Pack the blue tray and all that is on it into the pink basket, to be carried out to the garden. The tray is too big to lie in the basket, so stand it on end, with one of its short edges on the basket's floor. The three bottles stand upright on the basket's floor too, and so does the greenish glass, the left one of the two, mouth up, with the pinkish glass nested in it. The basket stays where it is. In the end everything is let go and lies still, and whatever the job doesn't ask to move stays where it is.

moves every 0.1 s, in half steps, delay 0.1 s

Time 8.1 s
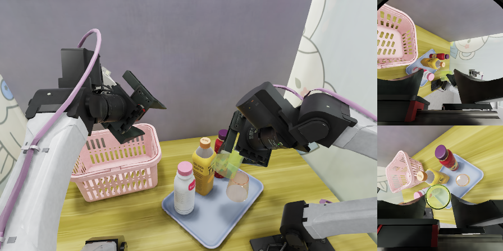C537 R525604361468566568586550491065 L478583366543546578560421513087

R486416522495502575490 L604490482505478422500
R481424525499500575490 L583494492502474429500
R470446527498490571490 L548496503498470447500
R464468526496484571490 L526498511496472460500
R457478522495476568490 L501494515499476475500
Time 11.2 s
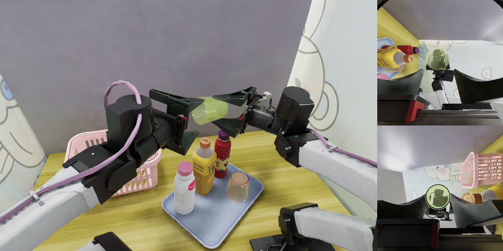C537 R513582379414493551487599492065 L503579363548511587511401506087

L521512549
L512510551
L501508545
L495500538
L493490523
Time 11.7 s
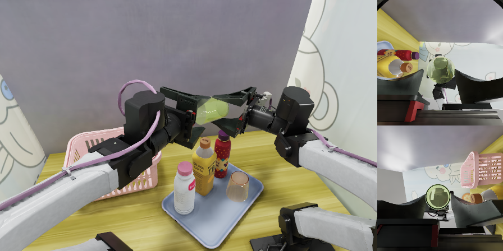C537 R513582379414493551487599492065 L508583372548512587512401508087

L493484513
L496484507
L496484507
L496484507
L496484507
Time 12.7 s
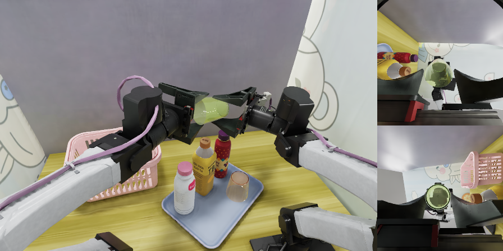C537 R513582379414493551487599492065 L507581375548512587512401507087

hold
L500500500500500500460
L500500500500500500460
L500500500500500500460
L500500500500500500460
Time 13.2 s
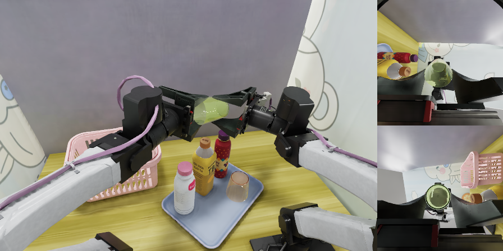C537 R513582379414493551487599492065 L507581375548512587512401507070

L500500500500500500460
R500500500502500500524
R500500500502500500524
R500500500500500500520
hold
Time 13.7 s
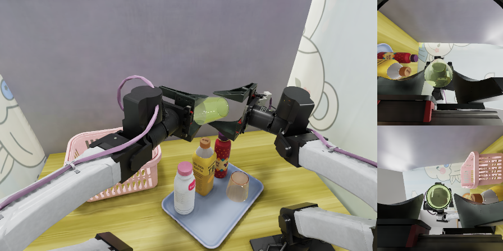C537 R513582379414493551487599492086 L507581375548512587512401507070

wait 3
R510502502
R519504506 L498500500
R538510505503500496500 L487498495498500502490
R546518503505496493500 L476498489497500504490
R547534491514494482500 L451496488495504513490
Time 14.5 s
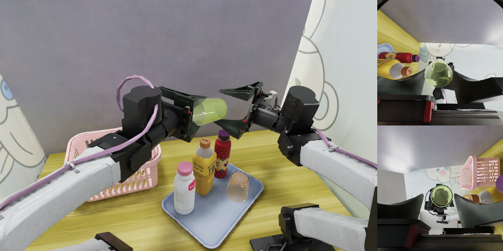C537 R517581381416492554487599493087 L506582375548513587513401508070

R540548481522490474500 L431494488496506522490
R525566466534488460500 L417498496491512537490
R512574458545486448500 L415504497488520549490
R507576453558484442500 L415508506487526557490
R508572459571484439500 L416514512486532562490
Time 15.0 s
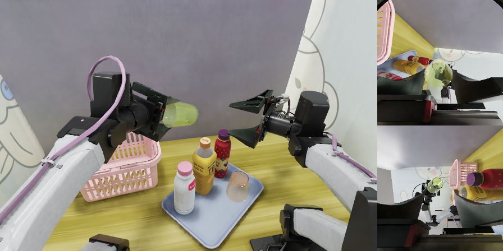C537 R526591380415502553502600499087 L487585375540534585529407523070

R511570465578484436500 L413522517483534568490
R514572472580482436500 L408524523484534570490
R518568479582480435500 L401522525488532573490
R522568484580480434500 L395524528487530575490
R525564489580476434500 L386530529483528576490
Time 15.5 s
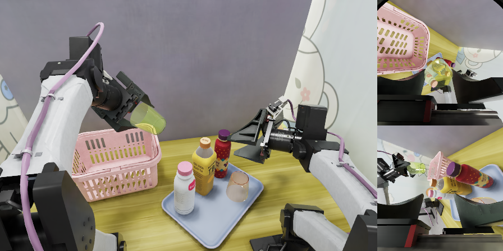C537 R528609370415520548538586533087 L465589379529568567568436535070

R529560496581476432500 L376536531478524579490
R535560499579476432500 L372540530478520579490
R540558502577474432500 L373544526477518577490
R544556503575472431500 L389558517477514567490
R546556503571470430500 L404570512479512557490
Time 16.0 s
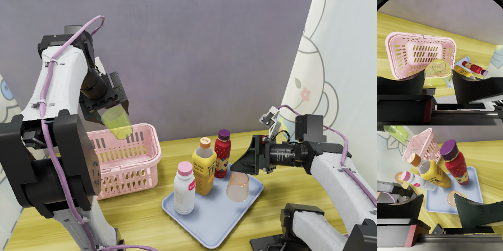C537 R533624365418535545557550565087 L443596386504585553592477531070

R544550503561470437500 L432594505484508540490
R540544502552472445500 L456622493484504527490
R532534504539478459500 L478644479483500515490
R522524502531482469500 L489638473486500509490
R512516500518488481500 L495626473491500506490
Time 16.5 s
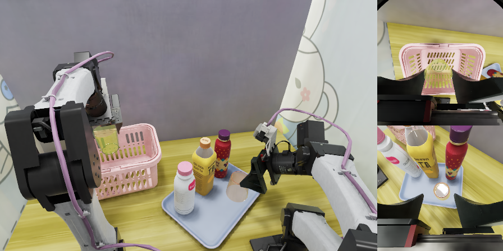C537 R540632364425547546556508583087 L433616390489587549596497526070

R507512497508492489500 L499620473493498505490
R503510496503496495500 L499604473493498503490
R501510496 L501590472493498503490
R499508496 L501562476493498503490
R499508496 L501548476491498502490
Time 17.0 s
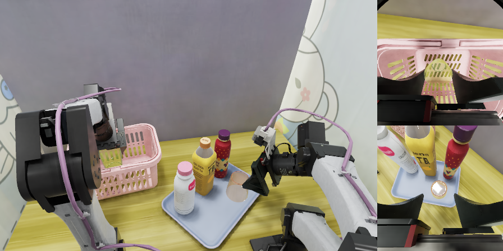C537 R541633365426549547553499585087 L433636389488586549597498526070

R498506498 L500532480491498502490
R498504498 L500528480492498500490
R498504498 L500528480492498500490
L502528480492498500490
L500528480492498500490
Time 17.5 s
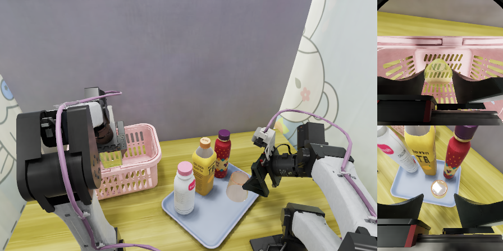C537 R541633364427549546553499585087 L433637389488586549596498526070

L500528480492498500490
L501522484494498501490
L500512490
L499506496
hold
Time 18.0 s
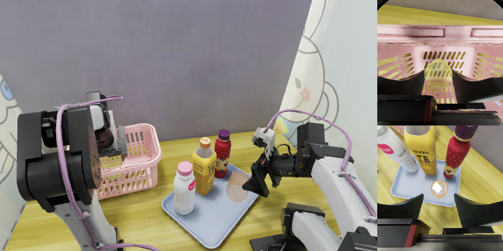C537 R541634364426549546553499585087 L433640386488588546596499527070

hold
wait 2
R498504502 L502502500
R495506503 L504504501
R493516507 L504512501504500501490
R488522508 L505516503
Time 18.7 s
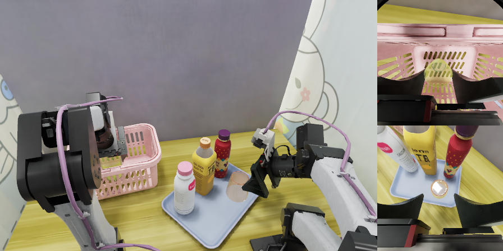C537 R541635365426549546552498585087 L432641386487587547596500527070

R486530507 L506518499504500501490
R484534509495504503500 L506516501
R484536511495506503500 L506512499
R482538509493506503500 L506514499
R482534507491506502500 L506514499500500498517
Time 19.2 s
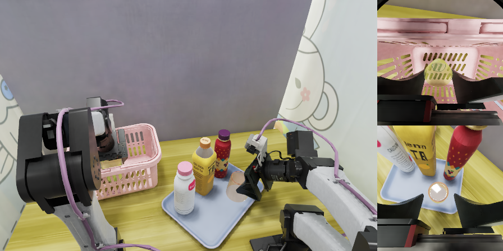C537 R537642367425548546551496586087 L432643386486586549596500527070

R484530507491506502500 L506514499498500498517
R490522508492508500500 L507514495496500497515
R493516507494506501500 L507508497
R497508505496506501500 L507506497
R498502502 L507506497
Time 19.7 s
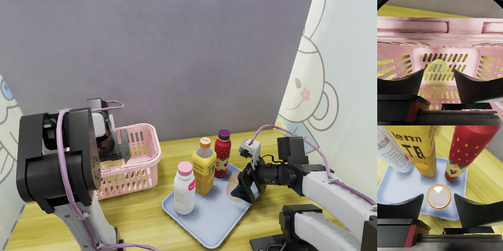C537 R535647368425549545551499586087 L432644387486585550596500528086

L507506497
R499496504 L507504497
R499494506 L504502499
R499494504 L504502499
R499496504
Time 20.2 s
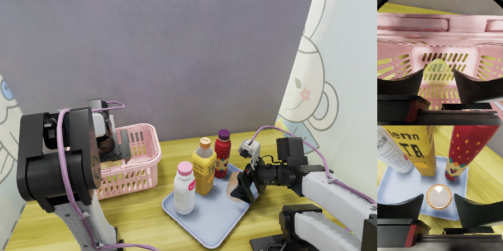C537 R535648368426549546553500585087 L433645386486586549596500528086

R499496504
hold
hold
hold
R500498500500500498460 L500492500
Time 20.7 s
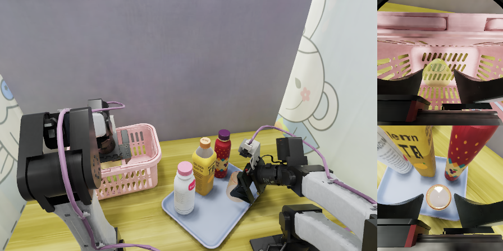C537 R535647369426549546553501585087 L433645386486586549596500528086

R500498500500500500460 L500484500
R500498500500500500460 L499458504
R500498500500500500460 L498430512506500501500
R500496500500500500460 L493384525514500503500
R500492500500500500460 L491350533517500505500
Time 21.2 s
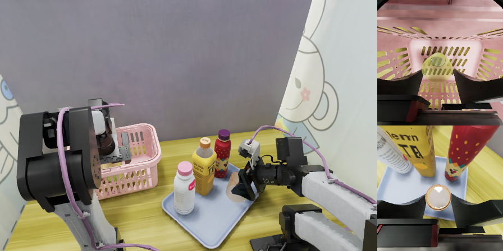C537 R535647369426549546553500585065 L434643382488590541596500528086

R500476500 L502334529524498501500
R500460502500502502490 L513334525528498493500
R500428510498508512490 L541354508531496478500
R498400518498514520490 L565368501534494464500
R498384518491522535490 L596386486537492448500
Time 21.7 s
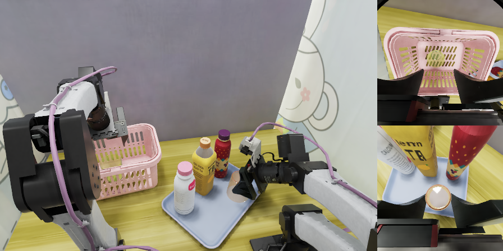C537 R535643367427551545555505583065 L437620383492588546595493529086

R495376513484526548490 L618392480541490437500
R492374509474528558490 L630400471541490429500
R487374504469526565490 L636416462535490423500
R484374499464524570490 L637424458532490421500
R480370498461520572490 L638426454528490418500
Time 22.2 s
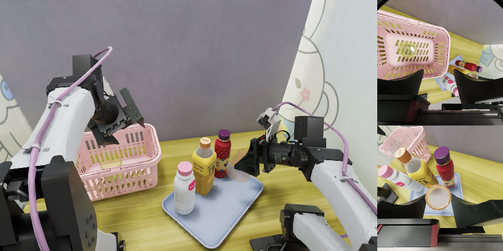C537 R536623371425535557566531568065 L458603378519572567583452528086

R474368499457516571490 L634424451526490418500
R471372500455512573490 L630424448523490417500
R467382502449506572490 L622428449518488418500
R463390503441502572490 L614432451516486418500
R458402506437498571490 L591442461510480427500
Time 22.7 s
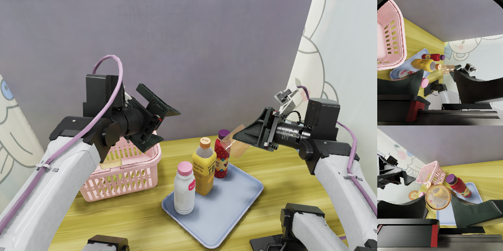C537 R532601374421514560551569550065 L488589368547537580549414511086

R452408507435496569490 L571452471507476434500
R449424510432494566490 L536462491504474450500
R447434518430496564490 L512474502501474464500
R448448524433498560490 L492482511500476478500
R452464527434500556490 L486484509503482486500
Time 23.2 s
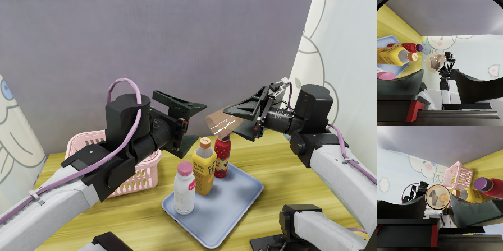C537 R520585375414499551514596525065 L504582361553515584517402507086

R462484529440502545490 L484486509504488493500
R472496529448504537490 L487488504503492495500
R487500526465506524490 L492486500505496497500
R497500518479508514490 L492488500505496497500
R501500515488508508490 L496490501
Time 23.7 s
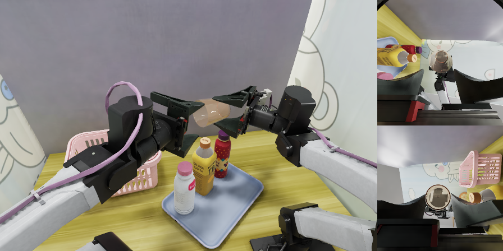C537 R513582378413493549490599496065 L503581363548514587513401509086

R502502511495506503490 L496494499
R500502508
R501504506
R501504506
R501504504
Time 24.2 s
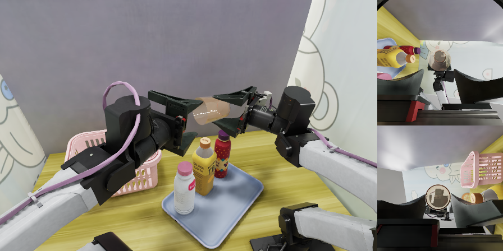C537 R513582379414493551487599493065 L502580363547512587512401507086

hold
hold
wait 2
L507502505
L515502509
L528508524
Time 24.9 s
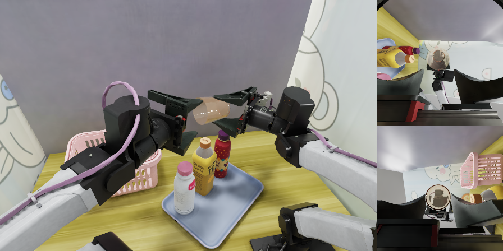C537 R513582380415493552487599493065 L502579363548510587511401506086

L536514536
L532516547
L523512549
L508500544
L497494538
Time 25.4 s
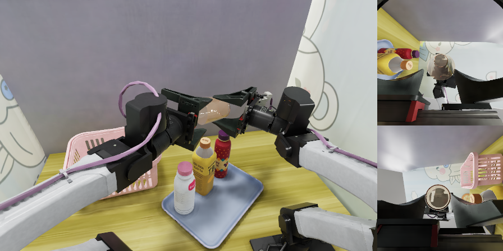C537 R513582380415493552487599492065 L509583371547513587513401508086

R498496498 L493486525
R499494496 L497484516
R499492496 L498482510
R499492496 L498482510
R501492496 L496482509
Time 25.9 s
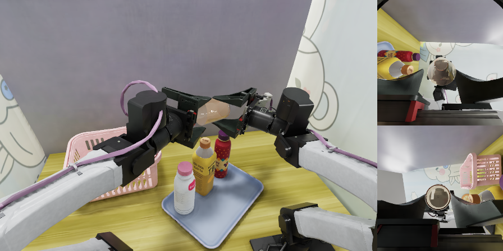C537 R513583380415494553488599492065 L508584374548513587512401508086

R499492496 L496482509
R499492496 L499482504
R498494498 L500484500
R500496500 L500488500
L500496500
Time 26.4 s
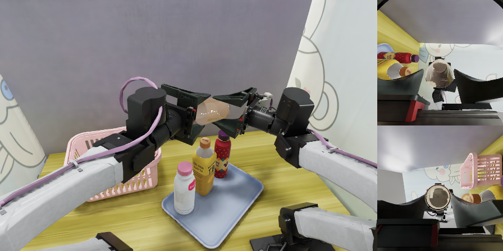C537 R513583380415493552487599492065 L508582375547513587512401508086

R500496500
R500496500
R500496500
R500496500
R500496500
R500496500
R500496500
hold
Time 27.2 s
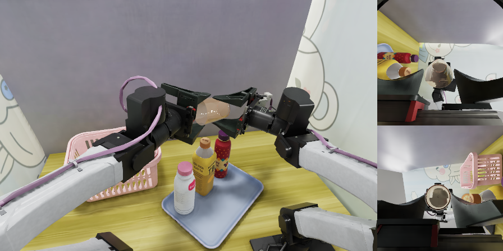C537 R513582380415493552487599492065 L508582375548512587512401507086

hold
hold
hold
L500500500500502500460
L500500500500502500460
L502502498500502500460
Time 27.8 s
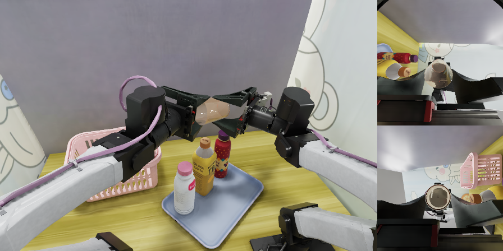C537 R513582380415493552488599493065 L508582375548512587512401507070

L500504498498500500460
L500504500498500500460
R500500502500500502524
R500500502500500502524
R500500502498500502520
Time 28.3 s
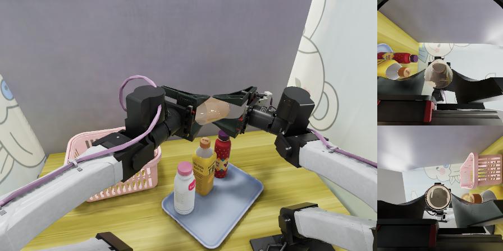C537 R513582380415493552488599493067 L508582375548512587512401507070

R500508502
R500508502
R500508502
R500508502
R511508504
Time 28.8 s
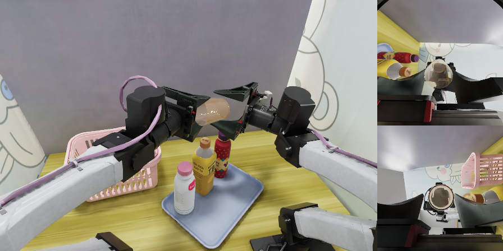C537 R513581379415492552486599493087 L508582375548513587513401508070

R521508506 L498498498
R533512511501502496500 L487498493500500502490
R542514512505502495500 L476498489
R528516512514506489483 L449496488497502514490
R511518508523510484483 L431500488493506523490
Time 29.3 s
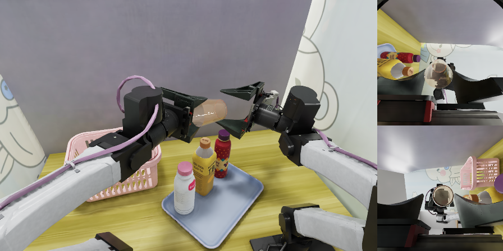C537 R518582382416492554487599494083 L505583375547515587513401510070

R480516506536520474489 L413510499488510542490
R459514510547530468500 L409510507488518553490
R449508508555536460500 L410496511490528559490
R456504518560546457500 L412500513489534565490
R465498522562550453500 L411506515490536569490
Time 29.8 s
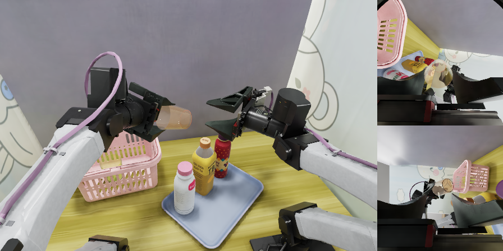C537 R510585379417495555501600510070 L483588377538543582535411530070

R473494523562552453500 L406508520492536574490
R480498520557554450500 L397510525491536576490
R486502518553554447500 L390514531489534577490
R493506513552554445500 L381520534486530579490
R498514510548552442500 L373524534484528582490
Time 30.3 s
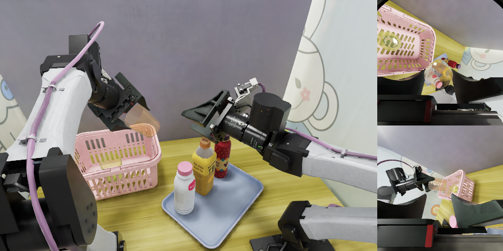C537 R496587373426497567535584542070 L461592381525573563574443537070

R505528497545552438500 L370530529482524582490
R511534488543550435500 L368534527480522580490
R522544472544546433500 L386550520480518569490
R532548460544544433500 L404562514482514558490
R545562446543536435500 L433584507488510542490
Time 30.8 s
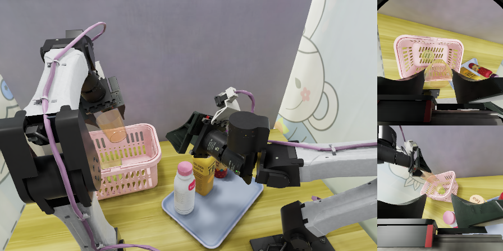C537 R490593362437502578567551554070 L439599387498585552594484531070

R555588439542530431500 L456614493486508528490
R559598448536524434500 L475616483484504517490
R555590458532520443500 L486594479490504510490
R547562481524516462500 L491556484496502509490
R540548494518514473500 L493536482496502507490
